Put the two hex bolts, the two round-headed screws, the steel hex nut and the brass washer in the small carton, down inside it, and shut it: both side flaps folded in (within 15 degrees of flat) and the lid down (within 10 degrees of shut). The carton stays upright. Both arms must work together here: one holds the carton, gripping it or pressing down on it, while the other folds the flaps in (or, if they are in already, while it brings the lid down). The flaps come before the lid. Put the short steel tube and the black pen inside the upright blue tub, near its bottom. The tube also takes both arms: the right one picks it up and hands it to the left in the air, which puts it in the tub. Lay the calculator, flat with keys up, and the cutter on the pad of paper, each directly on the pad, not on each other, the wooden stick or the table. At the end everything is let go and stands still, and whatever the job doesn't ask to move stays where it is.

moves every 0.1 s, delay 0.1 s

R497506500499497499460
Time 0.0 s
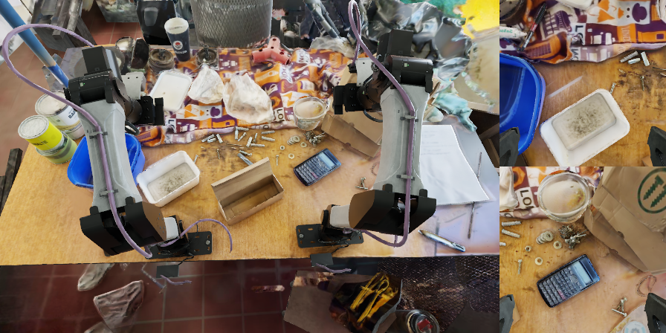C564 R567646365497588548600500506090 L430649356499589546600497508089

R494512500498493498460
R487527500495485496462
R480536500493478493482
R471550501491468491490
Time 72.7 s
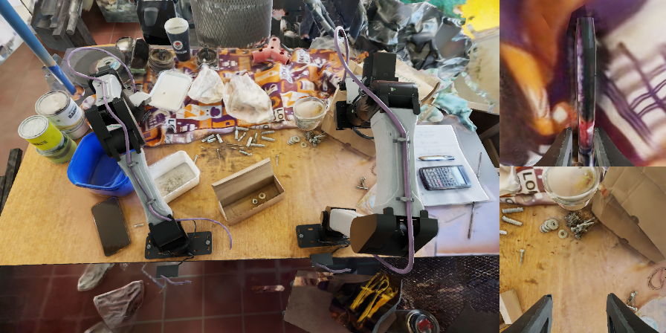C564 R563653358497588548600500507037 L393716398504599510592500461013

L503502498499500498494
L503502498499500499495
L502502498499500499495
L502502498499500499495
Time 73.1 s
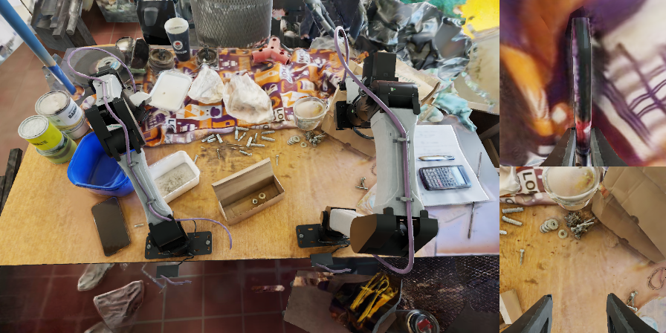C564 R563653358497588548600500507037 L394716398504599510592500461010

L502502498499500499505
L502502498
L502502498
L502502498
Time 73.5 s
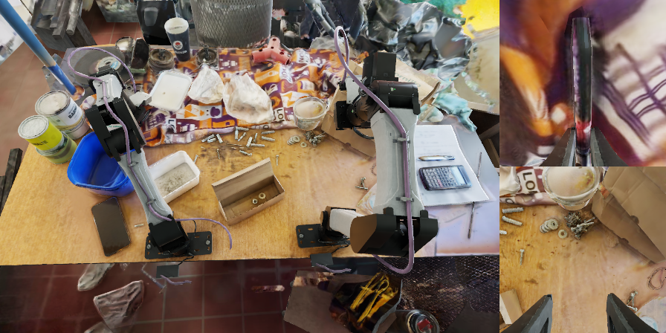C564 R563653358497588548600500507037 L394716398504599510592500461010

L502502498
L502502498
L502502498
L502502498
L502501498
L502501498
L501501498
L501501498
L501501499
L503496498
L504490498
L505480497
L505470497
L504451497
L499433502
L493421505507493504500
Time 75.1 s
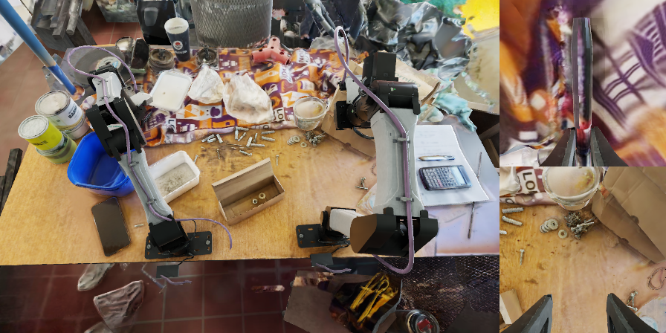C564 R563653358497588548600500507037 L396712395508600504592494461010

L490419503510486506500
L489430488507479504500
L485430479506474504500
L478434463507469506500
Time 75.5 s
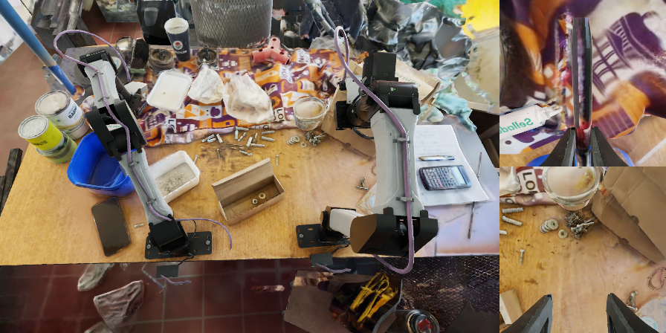C564 R563653358497588548600500507037 L397699394509600503595492470010

L471439448509464508500
L467452433509460509500
L461461434512459513500
L459469444513461515500
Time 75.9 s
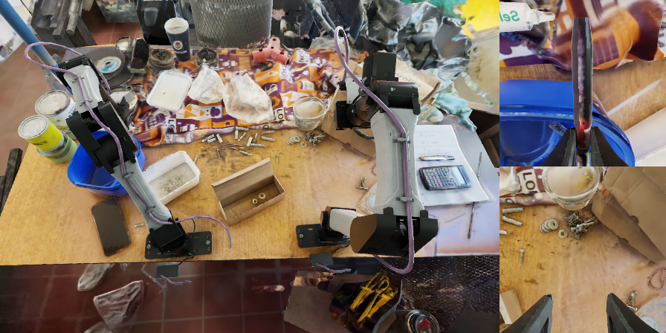C564 R563653358497588548600500507037 L395691372511599499599489504010

L458474450512464516500
L460480462512468517500
L462486468510470517500
L467498483509473516500
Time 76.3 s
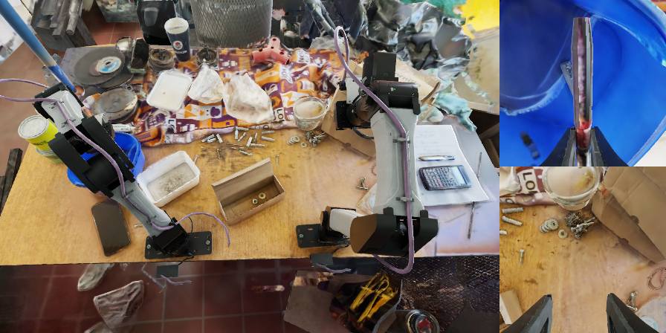C564 R563653358497588548600500507037 L390691351509600503592491538010

L469508496509475517500
L470516505509481517500
L469518509509486517500
L466516513510490518500
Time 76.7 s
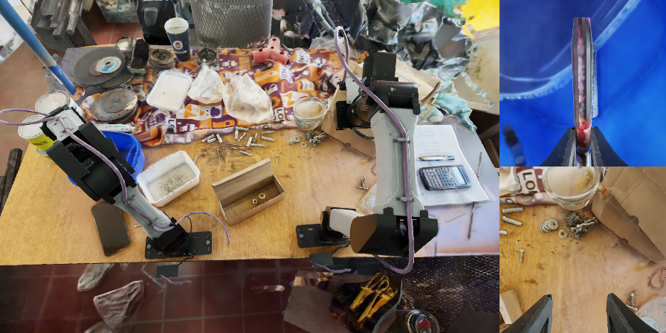C564 R563653358497588548600500507037 L390702344507600503582492556010

L465517514510493517500
L466518513508495516500
L466518512507496515500
L467510511507497514500
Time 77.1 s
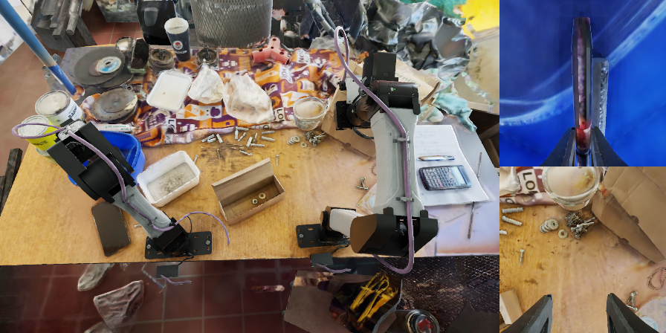C564 R563653358497588548600500507037 L390713345504600506580493559010

L468503511507497514500
L471495511506497513500
L472492511505497512500
L473490510505497511514
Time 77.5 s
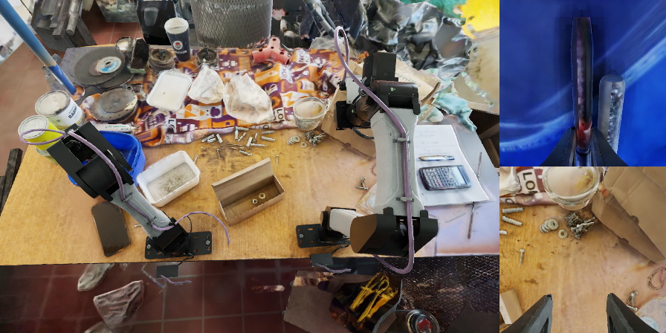C564 R563653358497588548600500507037 L389718345502600507580495560010

L473490509505497511514
L474490509504497511510
L474488509504497511500
L476488508504498510500
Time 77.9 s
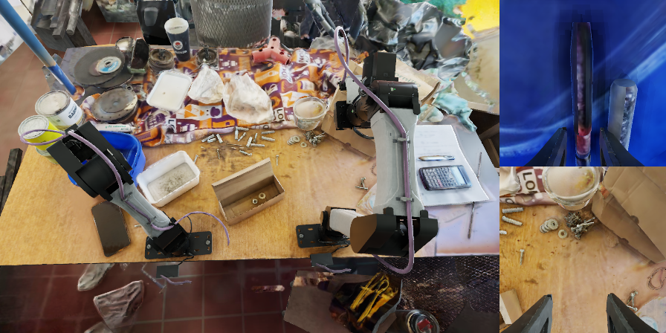C564 R563653358497588548600500507037 L389718345501600507580494560022

L476488508504498510500
L476488508504498510500
L481489507504498508500
L490490506503500504500
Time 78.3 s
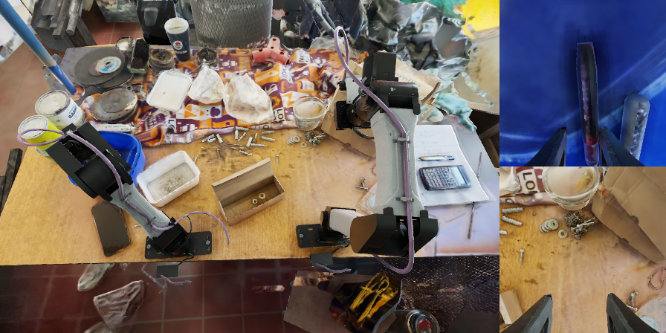C564 R563653358497588548600500507037 L384718346495599509579498561022

L498493504
L502494502
L503495500
L504496500
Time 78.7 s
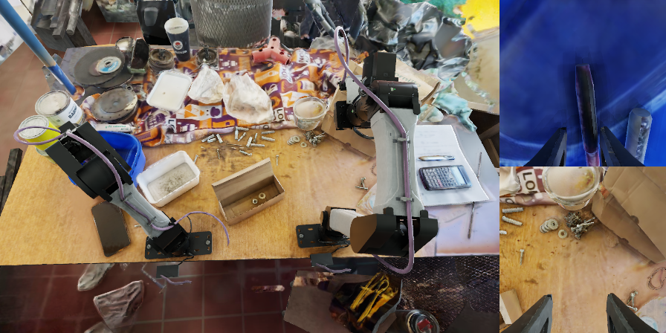C564 R563653358497588548600500507037 L382716348492599511579500562022

L503498499
L503500499
L502501499
L502501500
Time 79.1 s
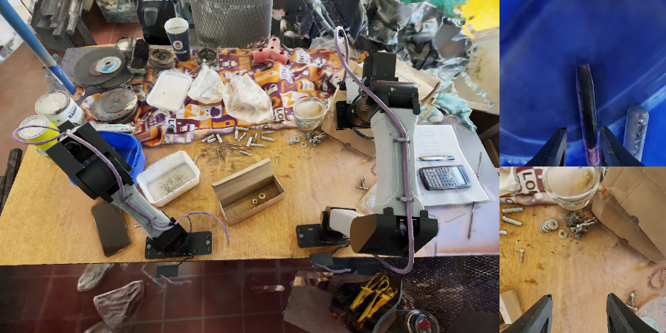C564 R563653358497588548600500507037 L382716348491599512579500562022

hold
hold
hold
L501494501
L501488501
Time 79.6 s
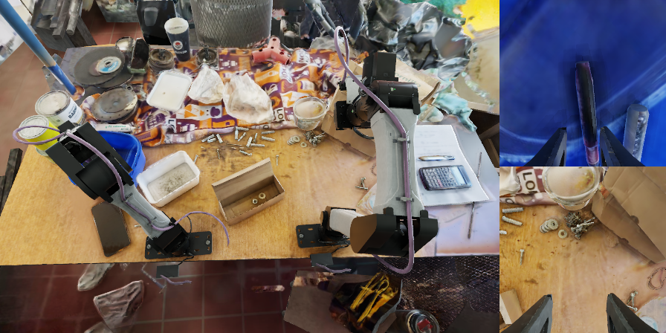C564 R563653358497588548600500507037 L382716347492599511579500562022

L500474501
L500462501
L501449500499502500500
L504443498497505498500
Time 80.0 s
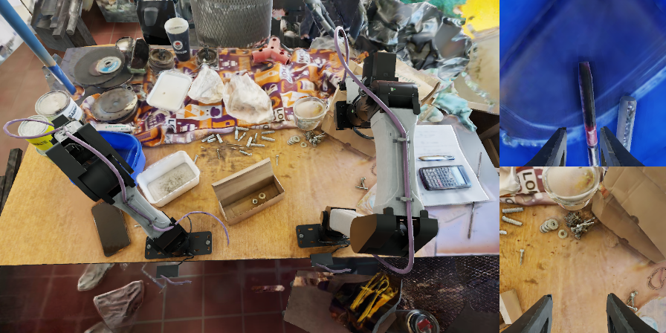C564 R563653358497588548600500507037 L381707348491599512579500561022

L510447496493508497500
L515454494491511495500
L532470496487514494500
L546480500485517494500
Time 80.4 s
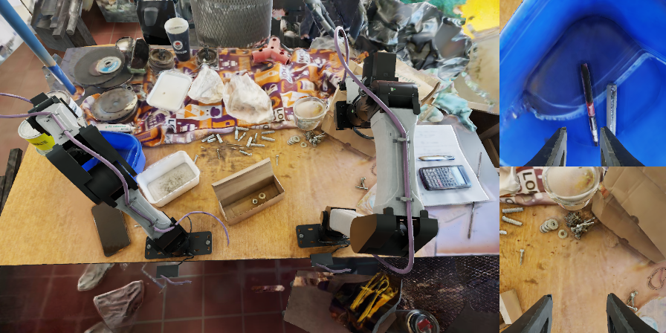C564 R563653358497588548600500507037 L380689351490599513583501556022

L563493506484519494500
L571498510484520495500
L574500513485519497500
L575502514485518498500
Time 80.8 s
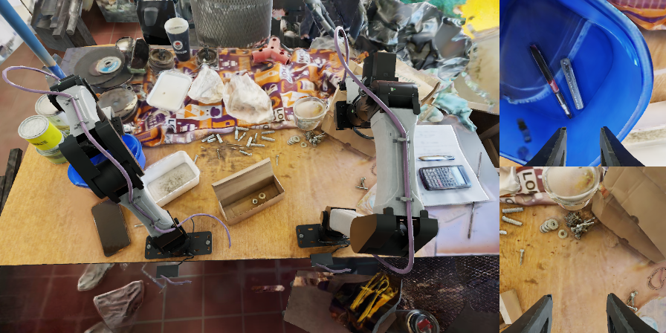C564 R563653358497588548600500507037 L399685356497600502594502535022

L574507516485516498500
L572511518484515499500
L569517521484515499500
L567524521483515499500
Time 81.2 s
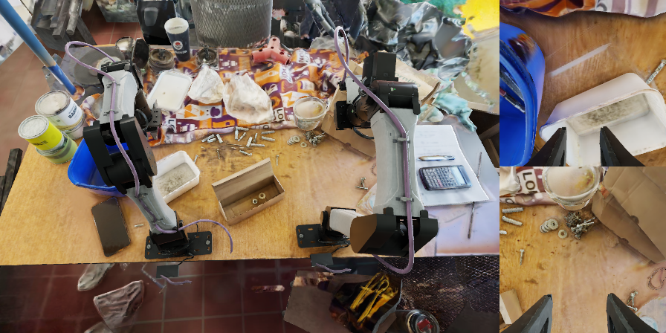C564 R563653358497588548600500507037 L425685364498600492599503510022

L561528516482515500500
L556530514483515500500
L541537505484514500500
L529542497485512500500
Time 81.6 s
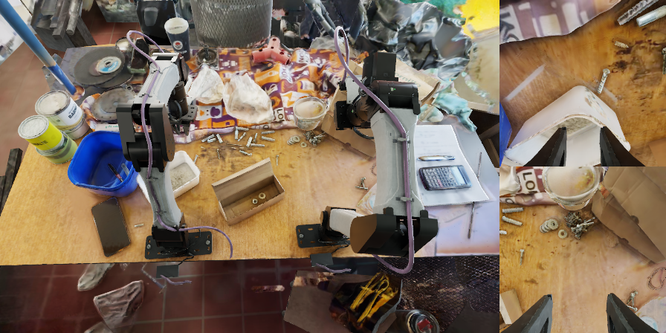C564 R563653358497588548600500507037 L447692372496598481599502489022

L513542489486510500500
L503541488489509500500
L499536488491507500500
L498531489492506501500
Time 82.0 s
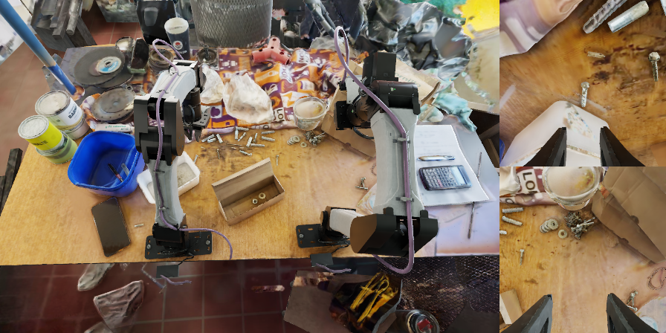C564 R563653358497588548600500507037 L452701371494596473598500478022

L498523493494504501500
L498518493494503501500
L498515492494502501500
L498515490493501501500
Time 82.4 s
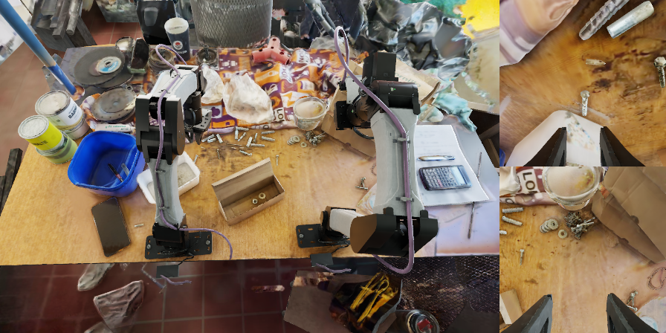C564 R563653358497588548600500507037 L452704371494596472597499475022

L498515490493501502500
L498514490493501502500
L498512491494500501500
L498507494496500501500
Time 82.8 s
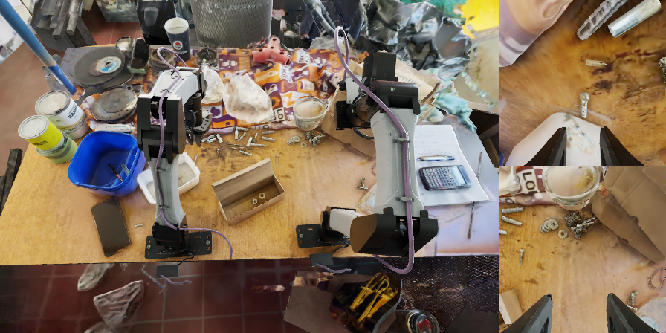C564 R563653358497588548600500507037 L452707369493595469597499475022

L499502497
hold
hold
hold
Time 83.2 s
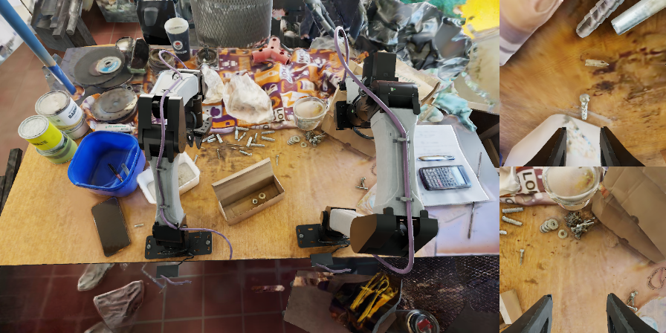C564 R563653358497588548600500507037 L452708369493594467597499475022

hold
L501503499
L502508500
L501512498
L501516499
L501516499
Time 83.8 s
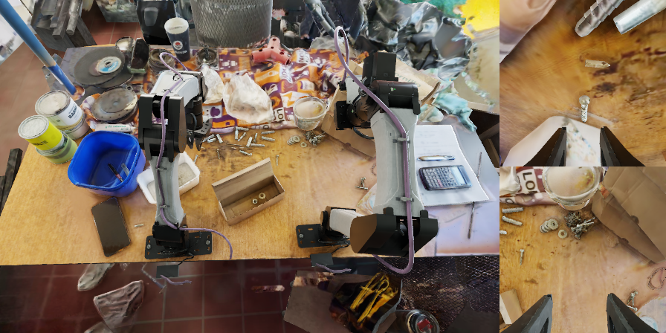C564 R563653358497588548600500507037 L451710367492594466597499475022

L501516500
L501516500
L500516500
L500514502503500500500
